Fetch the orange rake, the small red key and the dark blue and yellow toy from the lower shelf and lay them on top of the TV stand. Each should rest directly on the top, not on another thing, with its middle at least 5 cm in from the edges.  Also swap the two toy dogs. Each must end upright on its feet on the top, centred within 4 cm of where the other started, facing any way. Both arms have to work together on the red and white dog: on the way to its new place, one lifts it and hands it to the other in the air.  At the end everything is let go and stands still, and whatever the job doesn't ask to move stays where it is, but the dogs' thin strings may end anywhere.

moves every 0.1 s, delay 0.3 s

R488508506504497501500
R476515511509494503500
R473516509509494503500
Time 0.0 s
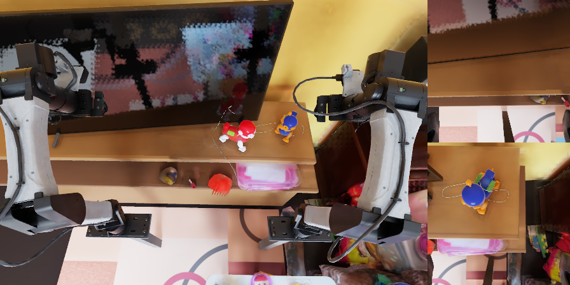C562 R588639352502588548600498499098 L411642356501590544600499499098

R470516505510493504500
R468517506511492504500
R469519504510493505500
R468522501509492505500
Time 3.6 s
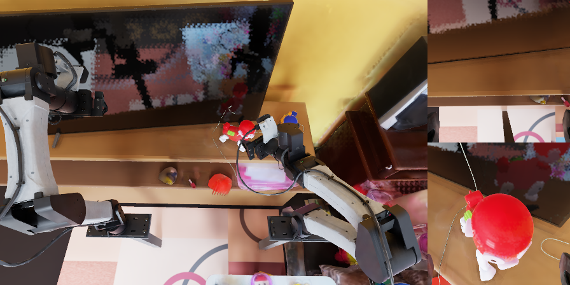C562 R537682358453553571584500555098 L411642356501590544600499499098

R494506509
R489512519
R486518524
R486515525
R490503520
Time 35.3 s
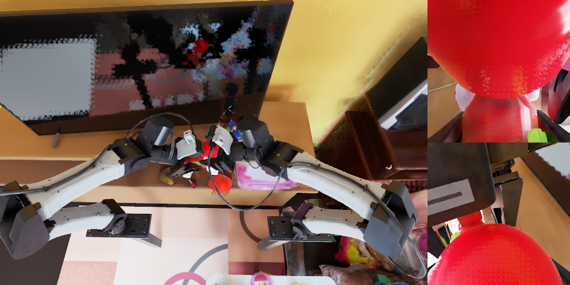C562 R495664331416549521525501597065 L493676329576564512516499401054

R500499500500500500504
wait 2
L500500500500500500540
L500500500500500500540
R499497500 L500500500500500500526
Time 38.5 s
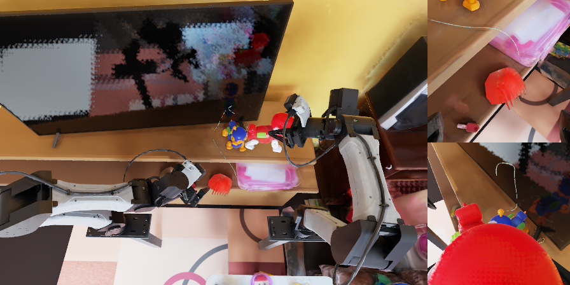C562 R549652349425552541550503587065 L491702322556566550568498427090

R520522520501500505500 L483531504502475502488
R519526520499498505500 L487525505503475500489
R519526521500497505500 L493518507504476497494
R518523523502496504500 L494515507505476497489
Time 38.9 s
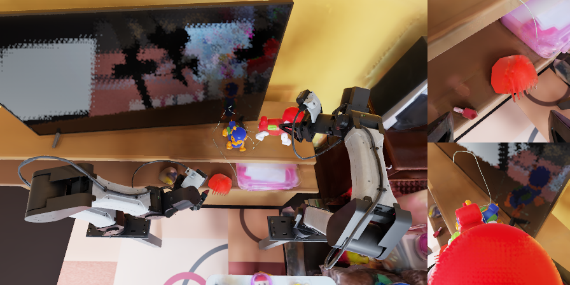C562 R559656357429551549556500583065 L490714321543569558580501441073

R518518525504495504500 L491515507505477497490
R519514527505494504500 L489515506506477498495
R519514528506494504500 L486514507507478498490
R518516526506494504500 L485511508508478497494
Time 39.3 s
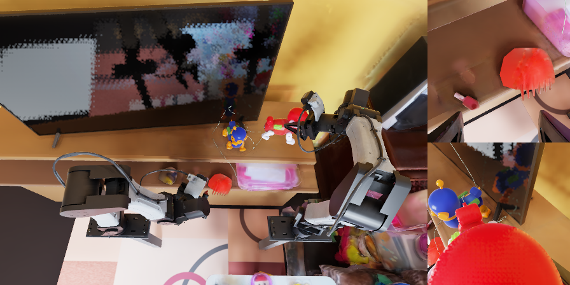C562 R567667364429553546557505582065 L490721320530569566590501457058

R517518524506495504500 L484509509509479497495
R515521522505495504500 L483512509510478498494
R514524520505496505500 L483516509510477498494
R510520517506496505500 L485514509510480497500
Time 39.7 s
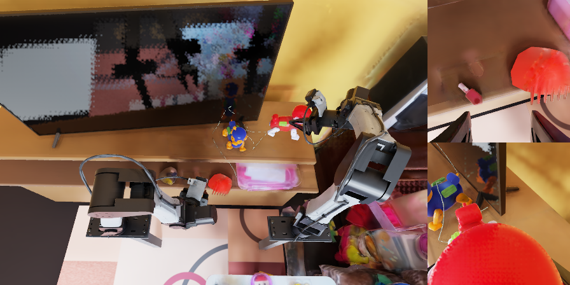C562 R575676373428553544554504584065 L489727321517567572597502475048

R506515511505497505500 L486516509511480496500
R502508508505498505500 L485517509511481498500
R501504506505498505500 L485518508510482498500
R500501504504499505500 L486514508509485498500
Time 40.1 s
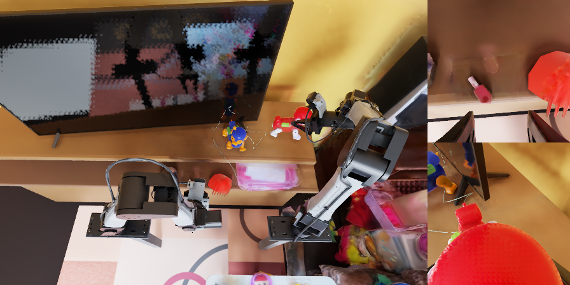C562 R580686379426553542552504585065 L487733323502564577600503495042

R499500502503499505500 L488510507509488498500
R499498501503499505500 L488508507508490499500
R498498500502499506500 L487507506508492500500
R498499500502499506500 L486506506507493501500
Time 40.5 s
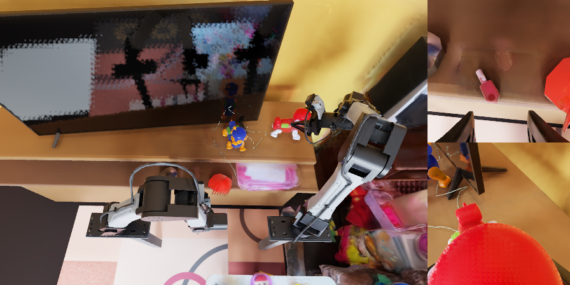C562 R581690380426553543551502586065 L485740324490561579599502511042

R498499500502500506500 L486505507507493503500
R498498500502500506500 L486505507507494503500
R498499499501500506500 L487504507507494502500
R497499497500500507500 L486501507506496503500
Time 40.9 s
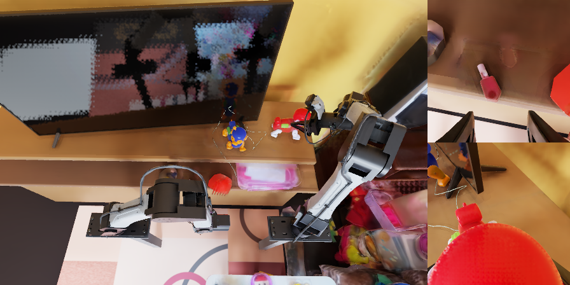C562 R581690381426553543551501586065 L485744324485559579598500519042

R497499497500500507500 L486499506506497503500
R497499497500500507500 L487497506505499504500
R497499497500500507500 L487497506505499504500
R497499497500499506500 L487497506505500505500
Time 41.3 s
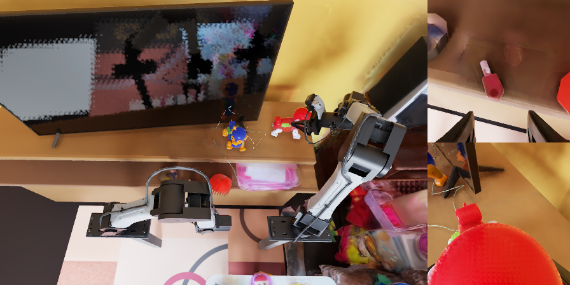C562 R582690381427552543551500586065 L485746324482558579597498523042

R497500497500499504500 L487497506505499505500
R497500498 L488498504504500504500
R498500498 L492499503503500502500
R499500498499500501534 L494499501
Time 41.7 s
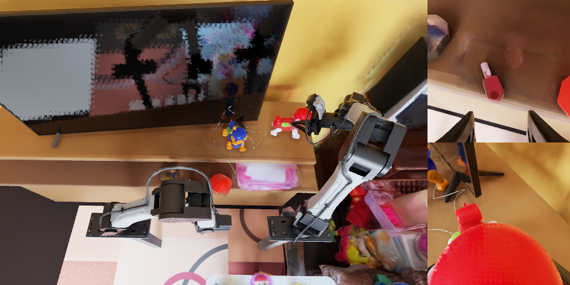C562 R582690381425549544551501586065 L484746325481557580597499524042

R500501499499500500534 L494500500
R501502499499500499518 L495501500
R501503499 L497501499
R502503500
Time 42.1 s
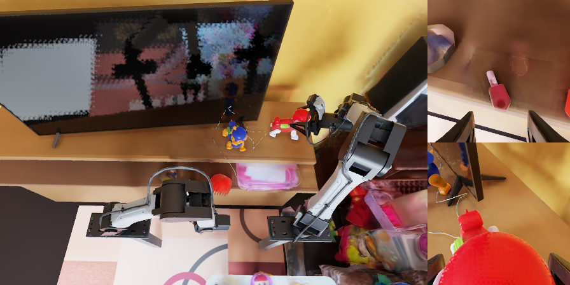C562 R581689381423546544550501586089 L482745326480554582597500524042

R502503500
R502503500
R502503500
R502502500
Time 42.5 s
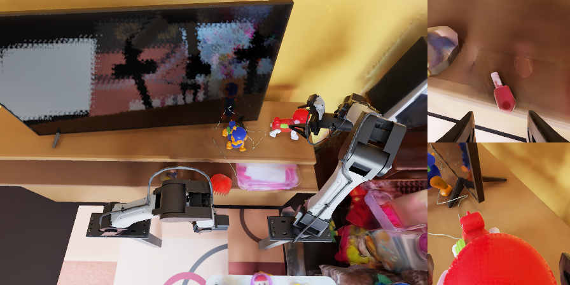C562 R581689381423546544550502586098 L481745326479553582597500524042

hold
hold
hold
hold
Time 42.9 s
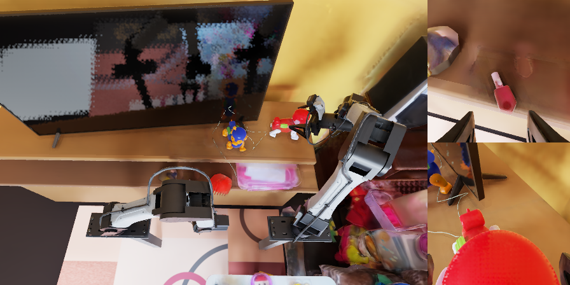C562 R581690381423547543550502586098 L481745326479553582597501524042

hold
R508488496 L500507505
R516477492 L499512511499498500500
R524467493504502498500 L496514515499498502500
R526461496508503497500 L497512516499499503500
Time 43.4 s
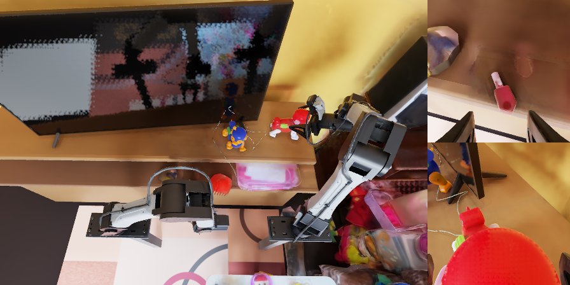C562 R581690380423548543550504586098 L482745326479553582597500524042

R521462495508504496500 L501509514
R521456495509507496500 L501506512499501503500
R522453493508511496500 L501504512500501503500
R521456493506512497500 L501503511500501503500
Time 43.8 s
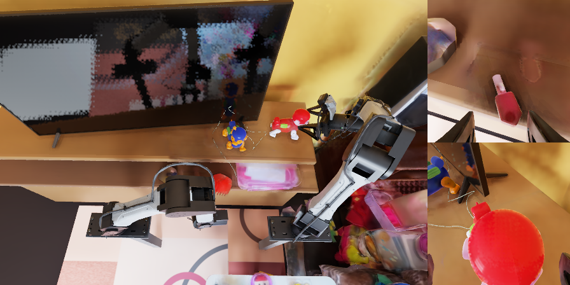C562 R588683376424548543554510584098 L480750330477554581596498528042

R512468496503509499500 L501505508500502503500
R503481499501504500500 L502508505500502503500
R499488500 L501508503
R499489501 L501508501
